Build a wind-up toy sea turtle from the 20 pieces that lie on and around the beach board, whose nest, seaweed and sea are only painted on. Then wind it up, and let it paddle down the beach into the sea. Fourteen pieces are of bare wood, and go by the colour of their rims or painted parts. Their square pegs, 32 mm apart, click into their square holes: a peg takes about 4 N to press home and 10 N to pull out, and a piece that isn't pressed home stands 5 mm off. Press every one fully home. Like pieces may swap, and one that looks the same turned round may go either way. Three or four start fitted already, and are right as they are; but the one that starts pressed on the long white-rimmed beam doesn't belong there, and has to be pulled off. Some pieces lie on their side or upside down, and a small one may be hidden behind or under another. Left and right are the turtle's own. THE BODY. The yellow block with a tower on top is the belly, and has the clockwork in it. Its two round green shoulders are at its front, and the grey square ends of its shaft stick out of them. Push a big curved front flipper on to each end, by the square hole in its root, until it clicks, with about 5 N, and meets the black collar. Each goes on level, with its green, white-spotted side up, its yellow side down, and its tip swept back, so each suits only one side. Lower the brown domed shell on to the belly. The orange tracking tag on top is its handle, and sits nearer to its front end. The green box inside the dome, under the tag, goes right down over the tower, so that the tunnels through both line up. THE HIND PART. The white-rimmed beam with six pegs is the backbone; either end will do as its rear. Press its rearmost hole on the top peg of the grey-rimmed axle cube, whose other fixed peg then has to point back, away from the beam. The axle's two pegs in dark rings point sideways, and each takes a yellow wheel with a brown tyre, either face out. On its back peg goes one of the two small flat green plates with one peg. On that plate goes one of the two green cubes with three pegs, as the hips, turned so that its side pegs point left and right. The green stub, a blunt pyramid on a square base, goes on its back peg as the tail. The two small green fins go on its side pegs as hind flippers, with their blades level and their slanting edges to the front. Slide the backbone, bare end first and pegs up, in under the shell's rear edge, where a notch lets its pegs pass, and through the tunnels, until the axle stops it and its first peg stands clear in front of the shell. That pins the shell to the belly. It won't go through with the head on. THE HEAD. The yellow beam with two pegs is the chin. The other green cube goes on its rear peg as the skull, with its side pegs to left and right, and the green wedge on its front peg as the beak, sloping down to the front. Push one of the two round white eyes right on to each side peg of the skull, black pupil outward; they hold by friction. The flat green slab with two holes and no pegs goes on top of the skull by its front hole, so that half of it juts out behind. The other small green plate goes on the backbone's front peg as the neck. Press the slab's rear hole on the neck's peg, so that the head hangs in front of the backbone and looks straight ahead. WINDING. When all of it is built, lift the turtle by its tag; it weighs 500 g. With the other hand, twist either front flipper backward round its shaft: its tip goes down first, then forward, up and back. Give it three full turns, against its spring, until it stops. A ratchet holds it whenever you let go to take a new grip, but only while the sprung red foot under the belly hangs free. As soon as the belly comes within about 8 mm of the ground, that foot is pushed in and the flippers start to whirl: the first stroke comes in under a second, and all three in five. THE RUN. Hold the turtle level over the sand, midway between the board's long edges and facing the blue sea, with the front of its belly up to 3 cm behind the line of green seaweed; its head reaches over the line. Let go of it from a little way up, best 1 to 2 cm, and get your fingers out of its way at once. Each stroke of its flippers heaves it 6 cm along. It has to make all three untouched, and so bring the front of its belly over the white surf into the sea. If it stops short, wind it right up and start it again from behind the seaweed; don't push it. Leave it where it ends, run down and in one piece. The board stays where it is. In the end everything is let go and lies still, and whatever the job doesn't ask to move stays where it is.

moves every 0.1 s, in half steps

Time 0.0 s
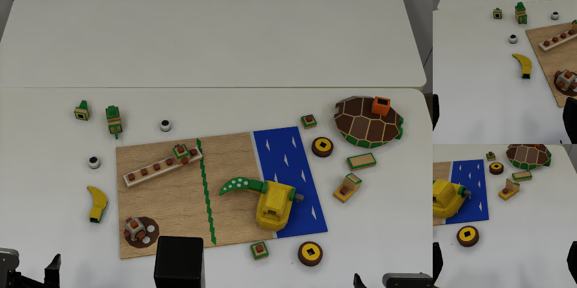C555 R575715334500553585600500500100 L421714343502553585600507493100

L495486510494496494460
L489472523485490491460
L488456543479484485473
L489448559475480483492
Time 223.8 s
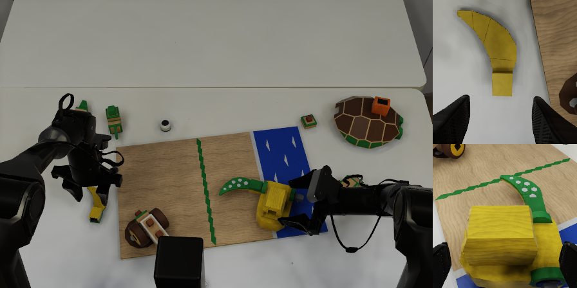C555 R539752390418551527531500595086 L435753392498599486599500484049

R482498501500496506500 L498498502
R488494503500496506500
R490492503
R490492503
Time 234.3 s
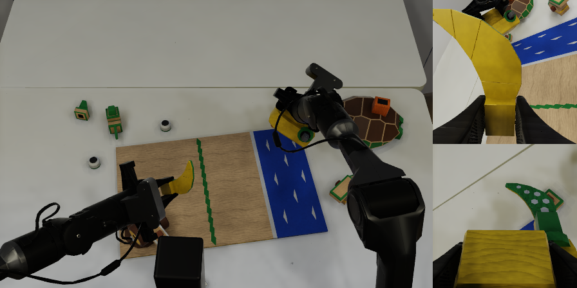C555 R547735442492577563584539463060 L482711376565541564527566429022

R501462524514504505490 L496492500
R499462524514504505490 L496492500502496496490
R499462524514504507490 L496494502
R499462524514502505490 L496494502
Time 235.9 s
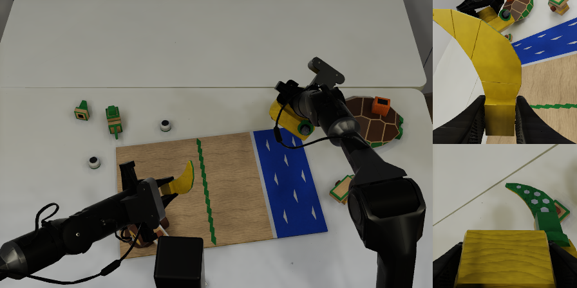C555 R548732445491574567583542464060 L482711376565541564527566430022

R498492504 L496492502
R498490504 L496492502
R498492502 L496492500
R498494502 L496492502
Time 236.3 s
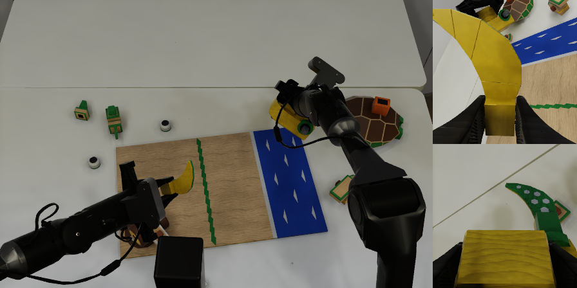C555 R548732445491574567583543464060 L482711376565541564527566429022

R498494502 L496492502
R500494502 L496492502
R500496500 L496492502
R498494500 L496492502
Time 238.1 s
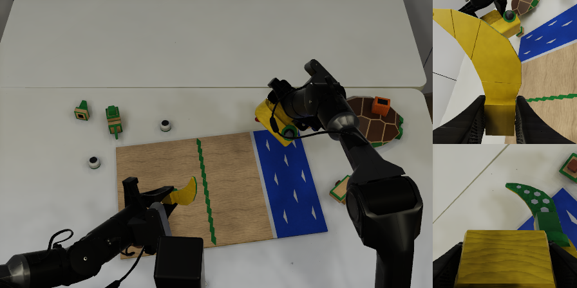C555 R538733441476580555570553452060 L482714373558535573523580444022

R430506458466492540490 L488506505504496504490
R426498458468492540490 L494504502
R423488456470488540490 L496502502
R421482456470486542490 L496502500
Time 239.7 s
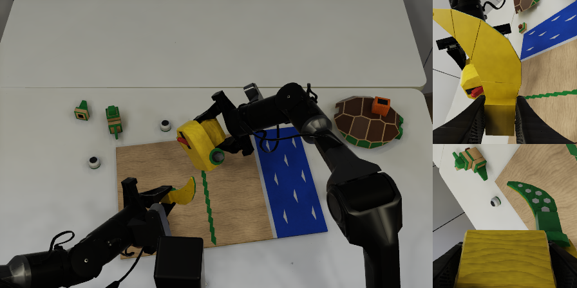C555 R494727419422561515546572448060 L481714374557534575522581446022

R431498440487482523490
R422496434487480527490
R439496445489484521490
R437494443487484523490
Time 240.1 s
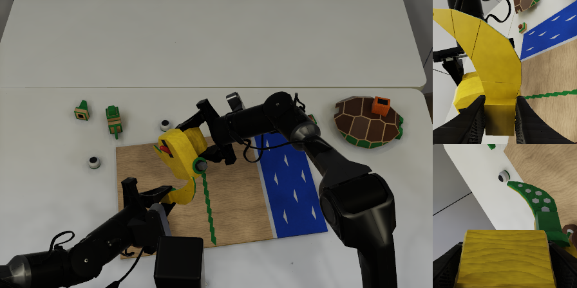C555 R484726412415553508542575449060 L481714374557534575522581446022

R432490438487484525490
R424488432486484529490
R443492445487486523490
R445490447489486523490
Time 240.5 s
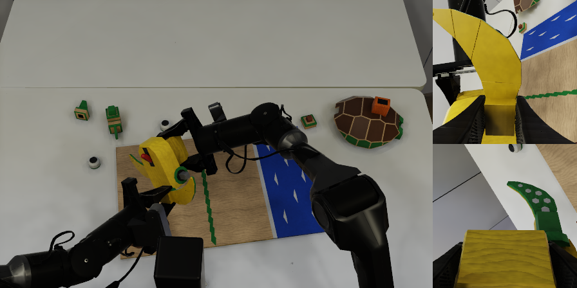C555 R475724405410543503535578448060 L481714374557534575522581446022

R449488449489488523490
R451488451489488523490
R457490452489490521490
R461492454489490519490
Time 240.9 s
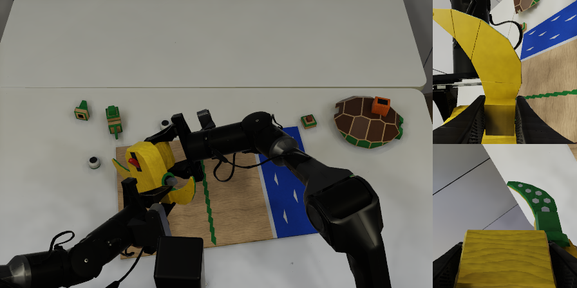C555 R468723401406534500529580447060 L481714374557534575522581446022

R474494463491490515490
R478492469491492513490
R480494471491492513490
R480494469493492512490
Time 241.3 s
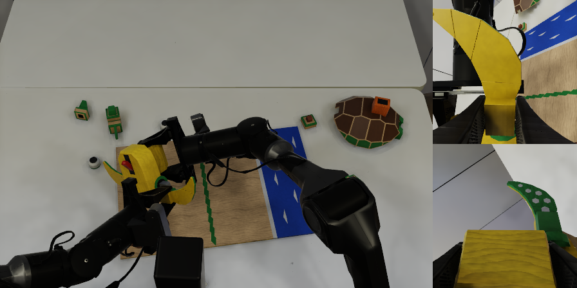C555 R466722399405530499526580446060 L481714374557534575522581446022

R480494469493492512490
R482494469493492510490
R486496473492492508490
R491496476492492506490
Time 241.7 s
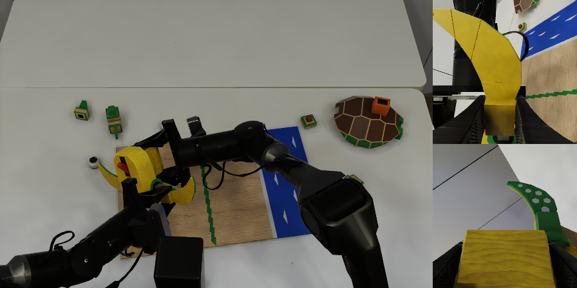C555 R464722397404527498524581446060 L481714374557534575522581446022

R493498478492492506490
R495498480492492506490
R495492482494494504490
R495488484496494504490
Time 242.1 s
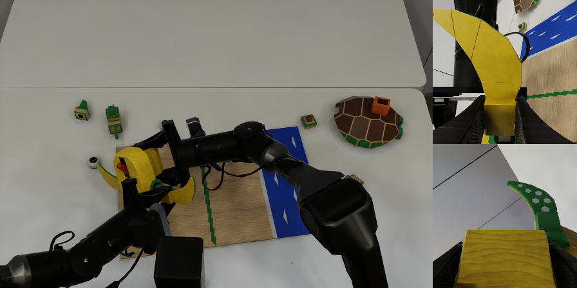C555 R463722397404528498524580446060 L481714374557534575522581446022

R495488484496494506490
R495488484496494506490
R497488484496494506490
R497488484496494506490
R495488484498494506490
R495488484498494506490
R495488484496494506490
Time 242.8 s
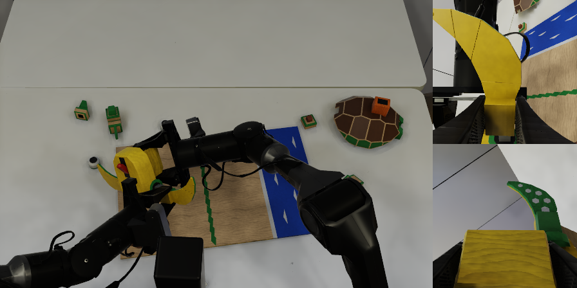C555 R463722397404528498524580446060 L481714374557534575522581446022

R495488484496494504490
R495488484496494504490
R495488484496494506490
R495486484496494506490
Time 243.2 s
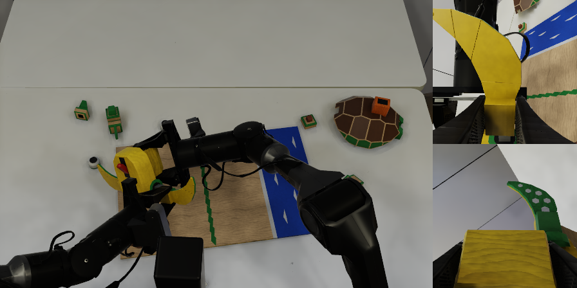C555 R463722397404528498524580445060 L481714374557534575522581446022

R495488484496494506490
R497488484496494506490
R497490488496494506490
R500496496496494506490
R500498500496494506490
R500498498496494506490
R500496492496494504490
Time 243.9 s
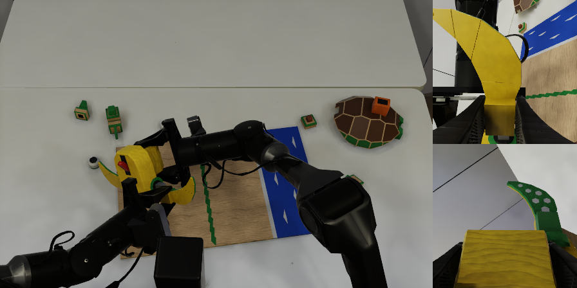C555 R464723399404527499524580445060 L481714374557534575522581446022

R499494486496492504490
R497492484496492506490
R497492484496492506490
R497492484496492506490
R497492484496492506490
R497492484496492506490
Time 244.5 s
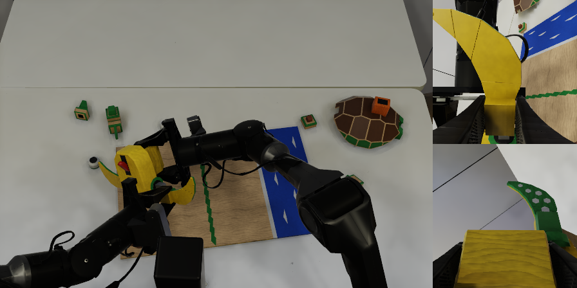C555 R464723399404527498524581446060 L481714374557534575522581446022

R497492484496492506490
R499494488496494504490
R500494494
R500496498
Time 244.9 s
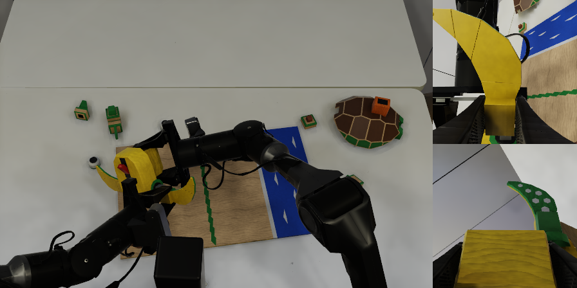C555 R463722397404526495524580446060 L481714374557534575522581446022

hold
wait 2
L507500512500500498490
L515502525502500496490
L520506531502500494490
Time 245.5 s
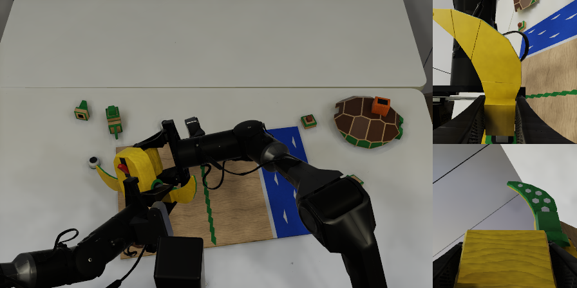C555 R463722397403526495524580446060 L482716376557535575523580445022

L524506529502504492490
L517498521504504492490
L509500512502502496490
L500504506502502500490
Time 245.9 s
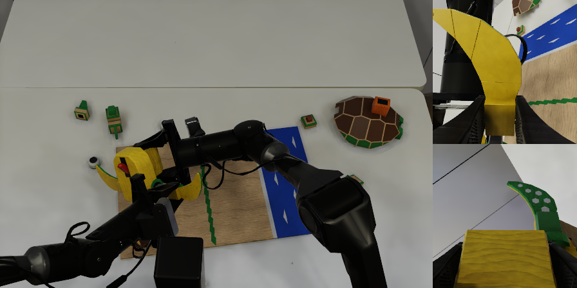C555 R463722397403525495524580445060 L484718378559534573524579444022

L494508504500502502490
L492512504
L494510502
L494508500
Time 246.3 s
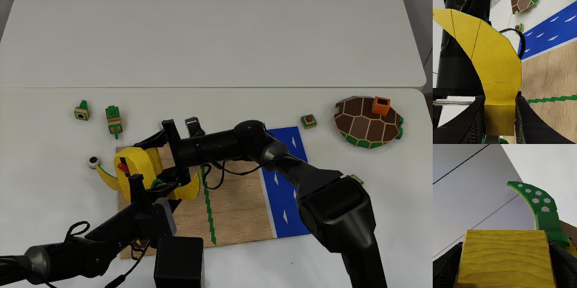C555 R463722397403525495524580445060 L484719378559534573524579444022

L496504500
L496502502
L498494504
L498486506502500498490
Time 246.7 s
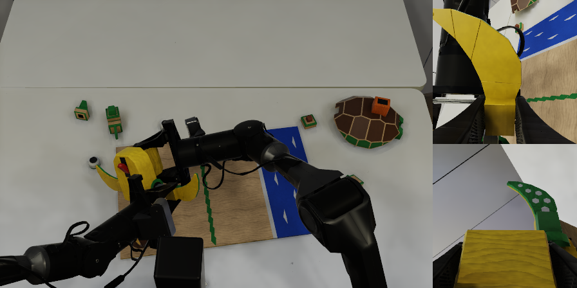C555 R463722397403525495524580445060 L483720379559534573524579443022

L500488504
L500488504
L502488502
L500488502
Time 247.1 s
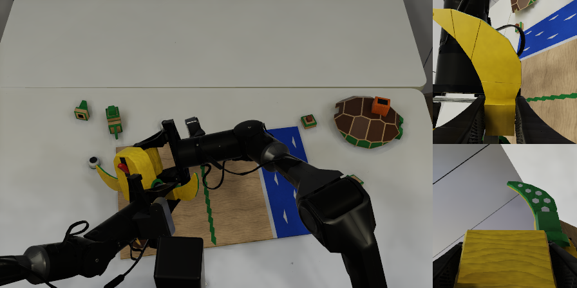C555 R463722397403525495524580445060 L483720379559535573524579443022

L502488502
L502488502
L500488502
L500488502
L500488502
L502488502
L502488502
L500488502
L500488504
L498478506
L498468508
L498470508
L498478506
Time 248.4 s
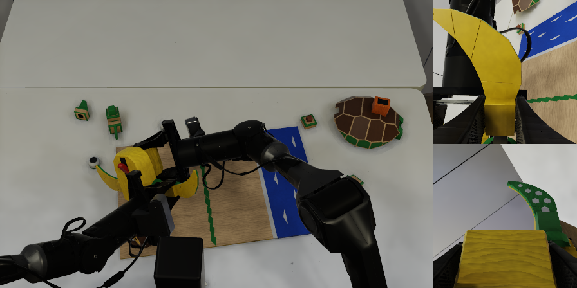C555 R463722397403525495524580445060 L483718379559535573524579443022

L494492502
L492500500500500500490
L492500498
L492500500
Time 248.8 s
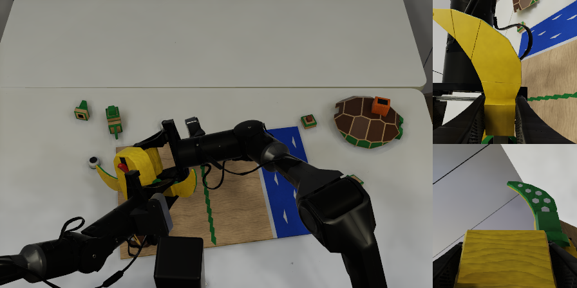C555 R463722397403525495524580445060 L482718380559535573524578443022

L494498500
L492498502
L490500503
L486502505502502500490
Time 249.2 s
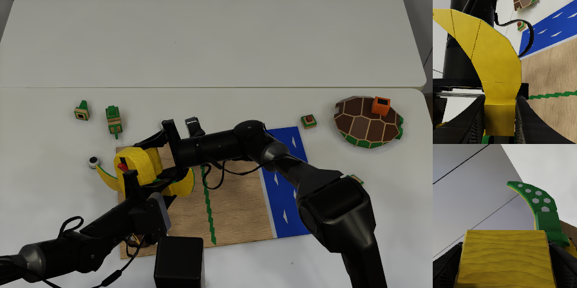C555 R463722397403525495524580445060 L481719380559535573524578443022

L486502507504502500490
L486500507
L490496505
L492496504
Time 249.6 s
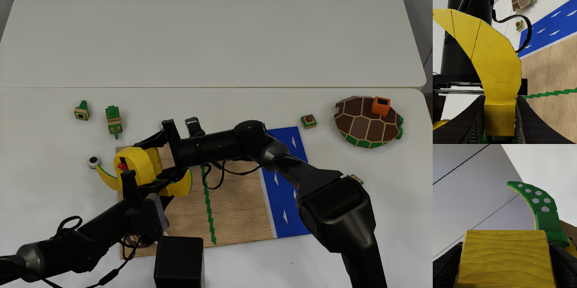C555 R463722397403525495524580445060 L480720381560534572523579443022

L494494504
L494494506
L494494506
L494494504
L494494504
L494494504
L494494506
L494494506
L494496504
L494494504
L494494504
L494496504
L496494504
L494494504
L494494504
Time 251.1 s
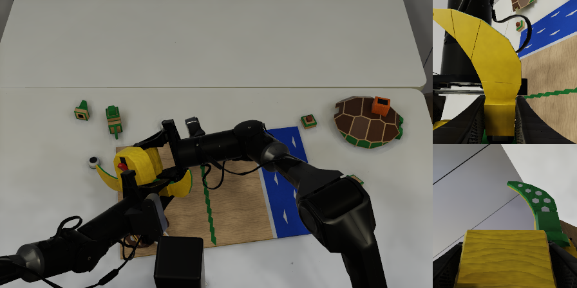C555 R463722397403525495524580445060 L480720381560534572523579443022

R506490498500500502490 L486508507498496502490
R512480493498498504490 L478522507494494504490
R514476491 L472526510492492504490
R515470489500496506490 L469530512490490505490
R512472491500496504490 L476522509494496502490
